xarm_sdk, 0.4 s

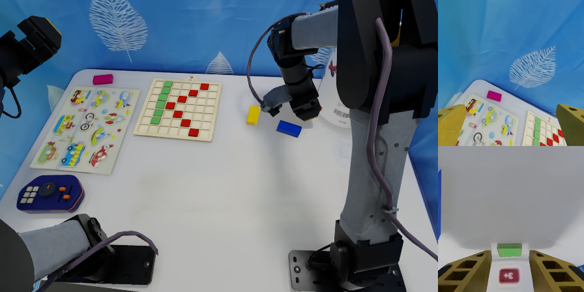R 394 -215 18, 6 -40 -92, 99 15 0, 38. L 350 374 254, 95 9 -29, 20 -89 41, 94. Camera -79 -21 555, 55 5 -84, 4 -100 -4
right.set_servo_cartesian([394.4, -214.7, 17.8, -180.0, 23.6, 98.7])
right.set_gripper_position(343)
left.set_servo_cartesian([349.8, 373.5, 254.4, 125.4, -60.0, 63.6])
left.set_gripper_position(848)

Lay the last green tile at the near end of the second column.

right.set_servo_cartesian([393.3, -215.0, 13.4, -179.3, 23.7, 99.0])
right.set_gripper_position(349)
left.set_servo_cartesian([349.7, 373.5, 254.4, 125.4, -60.1, 63.6])
left.set_gripper_position(850)
